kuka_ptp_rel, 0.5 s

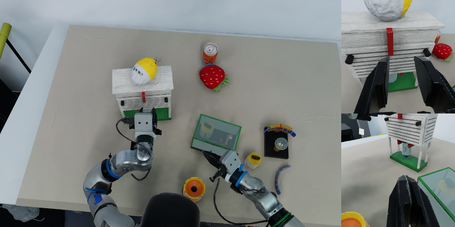R joints -15 -76 20 -36 69 7 15, 266 -82 169, 60 78 -18, 79 -61 0, 0. L joints -50 48 -18 -33 -90 45 83, 373 108 226, 97 5 -22, 5 -100 1, 31. Camera -34 12 1058, 44 3 -90, 7 -100 1

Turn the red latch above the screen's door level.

L: PTP_REL {A1 -1.46, A2 -0.82, A3 -0.80, A4 1.97, A5 1.04, A6 -0.07, A7 1.42}
L: GRIP(29.7)
